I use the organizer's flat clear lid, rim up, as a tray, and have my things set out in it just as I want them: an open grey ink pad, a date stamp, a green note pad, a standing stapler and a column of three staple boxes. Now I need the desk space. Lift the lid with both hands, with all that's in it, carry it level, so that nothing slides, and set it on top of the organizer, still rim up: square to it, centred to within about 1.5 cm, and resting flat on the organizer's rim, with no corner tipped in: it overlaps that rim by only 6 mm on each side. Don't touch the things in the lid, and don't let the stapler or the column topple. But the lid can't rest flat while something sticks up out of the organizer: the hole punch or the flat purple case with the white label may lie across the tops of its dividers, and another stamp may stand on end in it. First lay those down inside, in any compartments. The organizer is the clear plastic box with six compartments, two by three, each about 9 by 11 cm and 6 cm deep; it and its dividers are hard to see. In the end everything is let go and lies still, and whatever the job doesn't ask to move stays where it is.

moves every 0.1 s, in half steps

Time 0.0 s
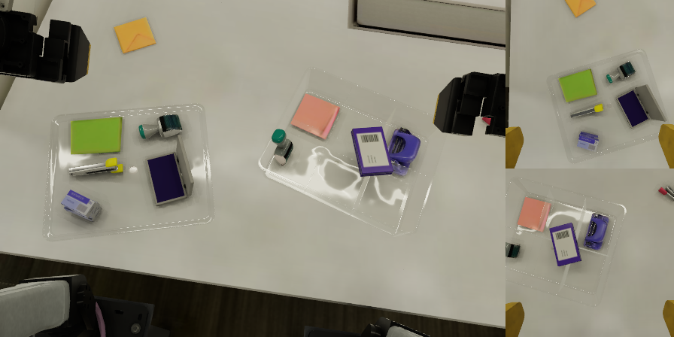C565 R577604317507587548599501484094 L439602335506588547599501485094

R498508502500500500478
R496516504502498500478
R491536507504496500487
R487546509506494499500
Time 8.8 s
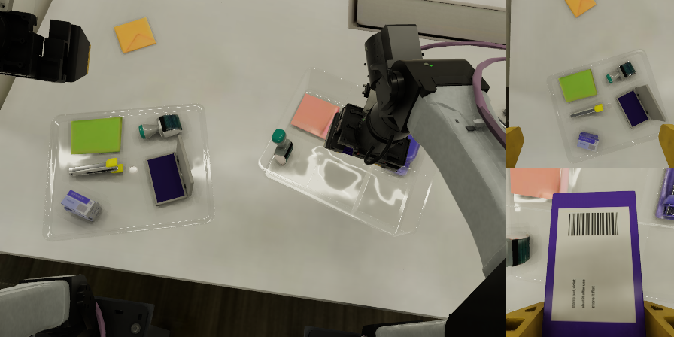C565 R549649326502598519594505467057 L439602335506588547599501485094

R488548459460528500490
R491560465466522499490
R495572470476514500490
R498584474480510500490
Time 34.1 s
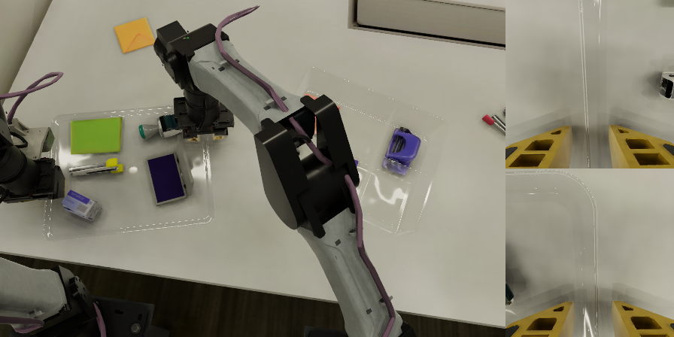C565 R486678347501600504599499511025 L415678316500600504599499511025

R504520496 L499512510
R504514496 L499512510
R504512498 L499512510
R504510498 L499512510
R504510498 L499512510
R504510496 L499512510
R504510496 L499512510
R506510495 L499512510
R506510495 L499512510
R505510493 L499512510
R506510495 L499512510
R506510495 L499512510
R504510496 L499512510
R504504498 L498504504
R504498500 L500498500
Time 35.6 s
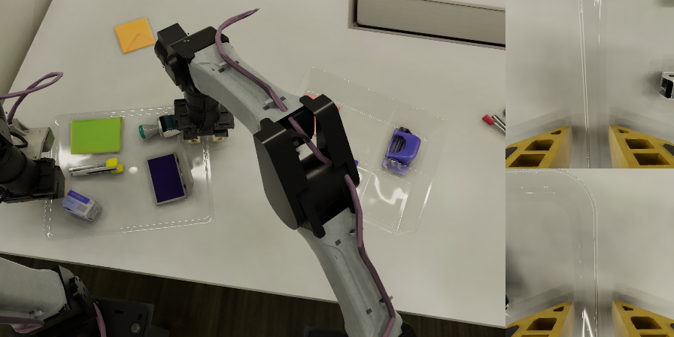C565 R487679347501600504599499511025 L415678316500600504599499511025

R504498500496500498489 L500498500502500502489
R502496502498500500489 L500498500502500502489
R502496502498500500488 L496498502502500504488
R504496500498500498494 L494496503502500504494
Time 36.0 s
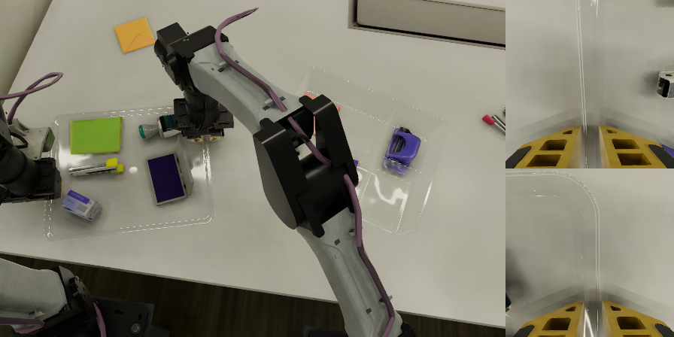C565 R487679347501600504599498512010 L415678316500600504599499511010

R504498498498500498489 L496496502502500504489
R500496498496500500493 L498498502502500502493
R496498498 L504498504
R494498499 L504498504
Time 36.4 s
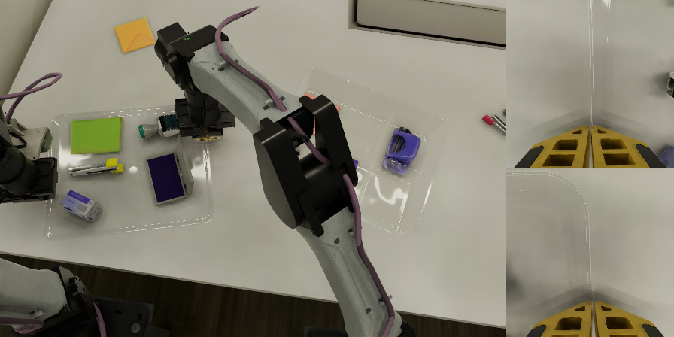C565 R488678347503600504599497512001 L414678316498600504599501511000

R496498498 L504498504
R496492498 L504494504
R496488496 L504490502
R496482496 L502484502
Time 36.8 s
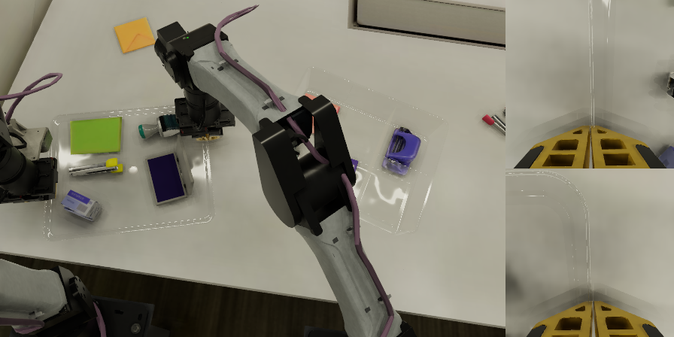C565 R487678347503600503599496513001 L414678316498600504599501512000

R496476496 L502478502
R496478498 L502478504
R496480498 L501480508
R494482501503504506500 L499482510504504500500
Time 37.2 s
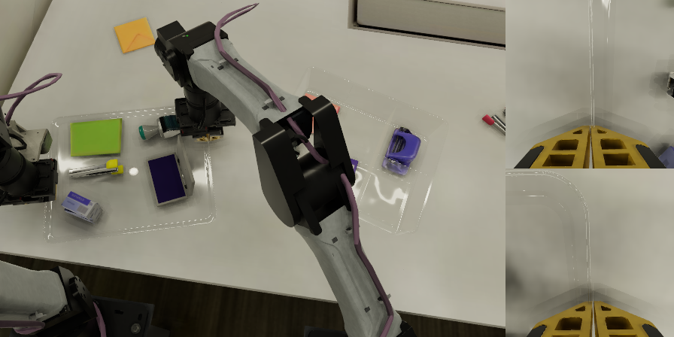C565 R488678347504600502599496513001 L415678315499600503599501512000

R494482503503504506500 L497484512506504499500
R494482503503504506500 L497484514506504499500
R492482503503504506500 L499484514506504499500
R492484503503504506500 L499484514506504499500
R494484503502502504500 L499486512506504499500
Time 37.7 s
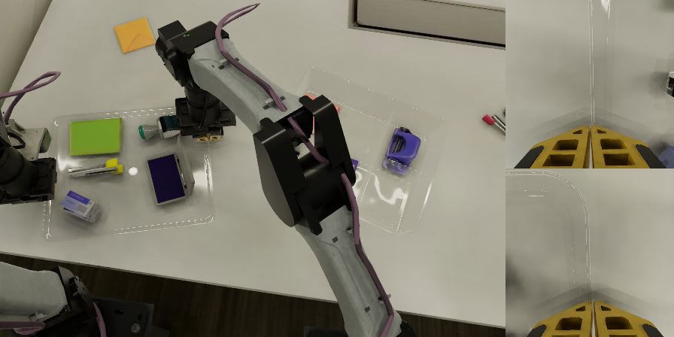C565 R488678347503600501599497513000 L415676315499600503599501512000

R494484503504502504500 L499490512
R496484502 L501494510
R496484502 L503498508
R498486502 L503500506
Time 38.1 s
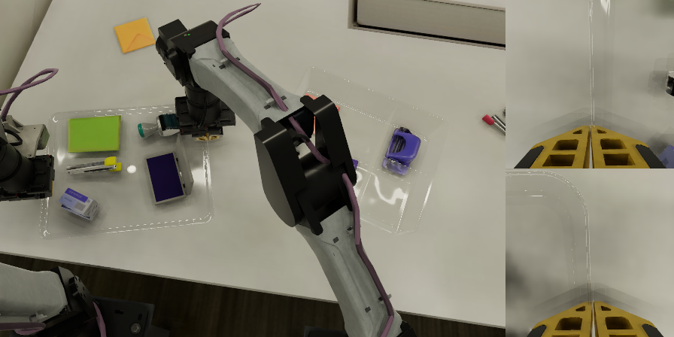C565 R487677347502600502599498512000 L414675316498600505599501511000

R498488502 L504502502
R498490500 L502502502
R498492500
R496494500
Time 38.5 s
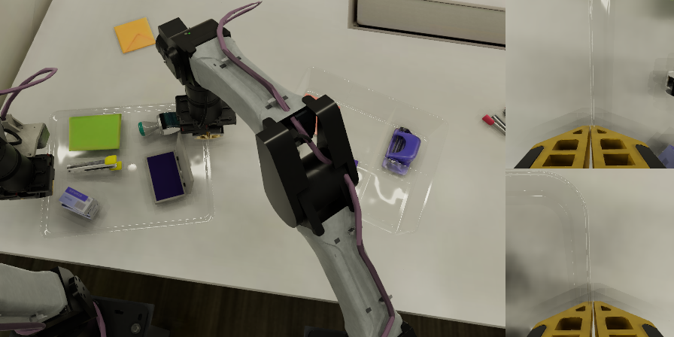C565 R488676347502600503599497511000 L414675317499600506599500510000

R496496500
R496498500
R496498500
R496498500 L502502498
R496498500
R496498500 L502502496
R496498500 L502502496
R496498500 L502502496
R496498500 L502502498
R498490500 L504496498
R502482498 L506490499
R510464497500502502500 L514476501498502500500
R518446498 L518462504
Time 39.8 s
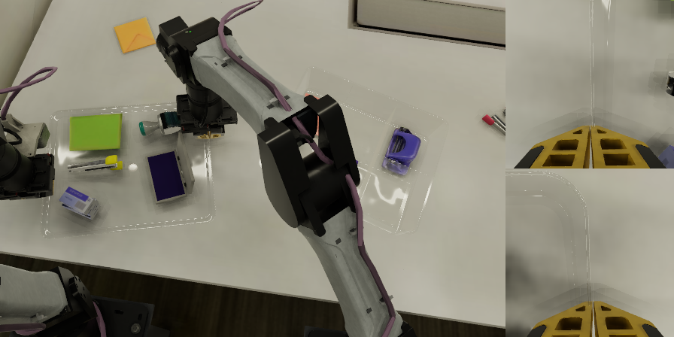C565 R489675347503600502599497511000 L415674317500600506599500510000

R526428498500504502500 L527444508498504502500
R532416497 L531434507
R535414493500504502500 L535430505498504502500
R537416488498506502500 L536430501496506500500
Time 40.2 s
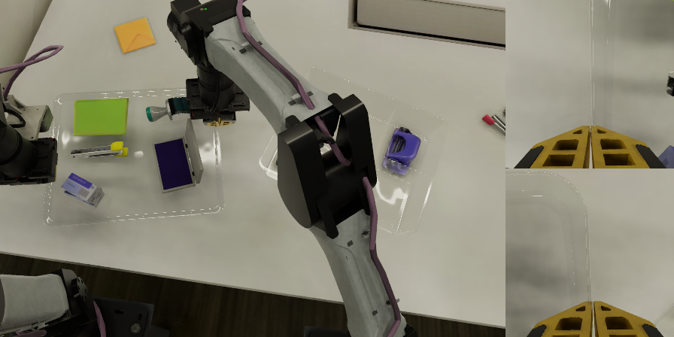C565 R494663348502600504600497508000 L420664320500600508600500508000

R543428484496506502500 L542440498494506501500
R547440484496506502500 L546448500494506501500
R557458485496508502500 L555464503494508501500
R563474482496508500500 L559474504494508503500
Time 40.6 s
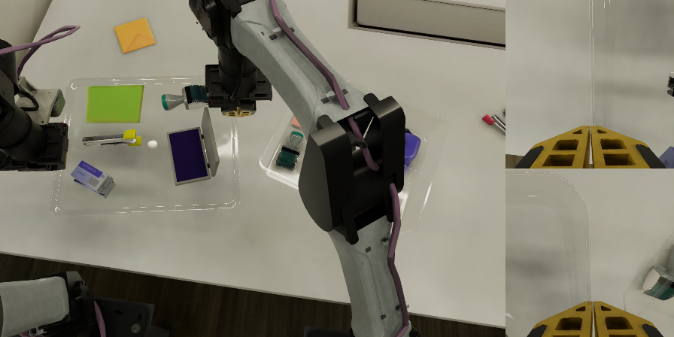C565 R503654346503600504600497503000 L427656322501600508600499503000

R569490483496510502500 L565486508494508503500
R571500487498510502500 L565492512494508505500
R569508491500510504500 L566496518496510504500
R568512496500510504500 L565498524499510506500
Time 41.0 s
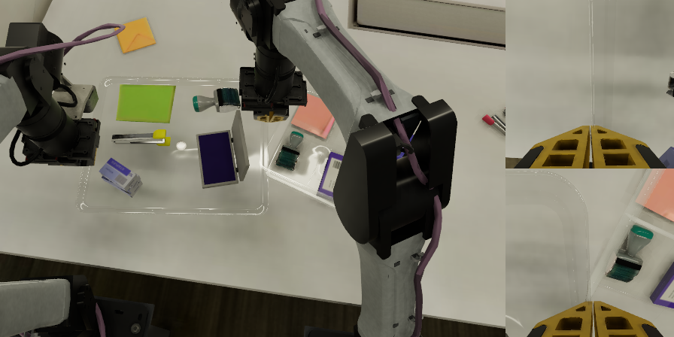C565 R517652342504600501600496497000 L439654323502600506600498496000

R566514500500510504500 L565500526499508506500
R567516504502508504500 L565500526501508506500
R567514504503510506500 L565500530501510506500
R568514502505510506500 L567500530501510506500
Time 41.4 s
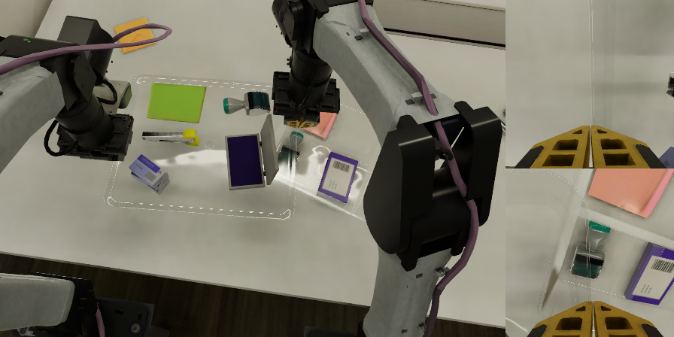C565 R529652340504600500599496491000 L451654326502600504599499490000

R571514503504510504500 L569500534502510504500
R571514503504510504500 L571500531502510504500
R569512506504510504500 L571500531502508504500
R571512505504510504500 L573500531502508504500
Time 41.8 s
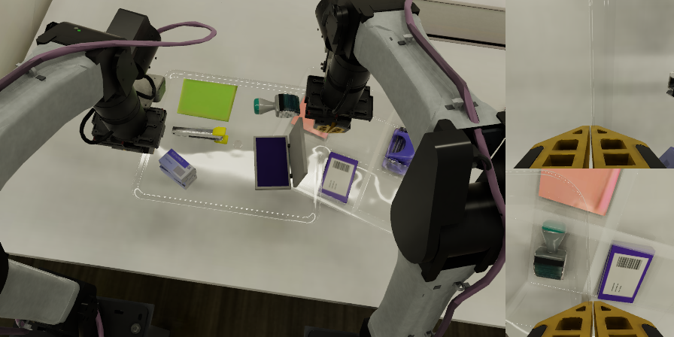C565 R542653338504600500599497484000 L463654330502600504598499483000

R573512505504510502500 L575500531502510504500
R573514503504510502500 L575502531502510504500
R573514503502510502500 L575502531502510504500
R572514501502510502500 L577502529500510504500
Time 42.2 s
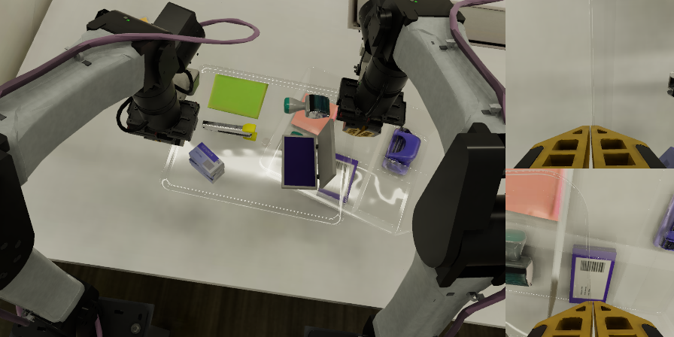C565 R554653338503600501597497477000 L475654334502600505597499476000

R574512499502510502500 L579502527500510502500
R574512497502510502500 L579502525500510502500
R574512497502510502500 L580502523500510502500
R574512497502510502500 L580502523500510502500
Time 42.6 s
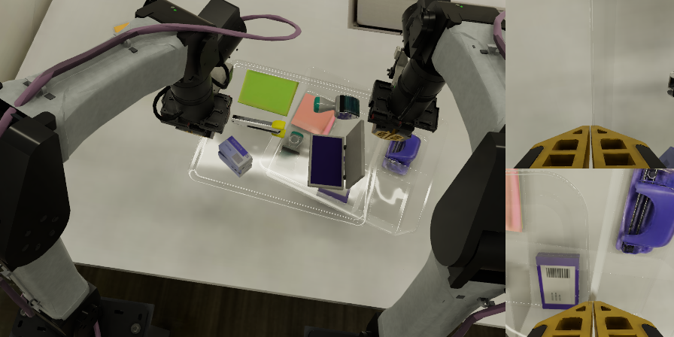C565 R567652336503600501596497471000 L487654338502600505595499470000

R574516495500510502500 L580504523500510502500
R574518495500510502500 L580506523500510502500
R572522495500510502500 L580508521500510504500
R572526495500510502500 L582510520500510504500
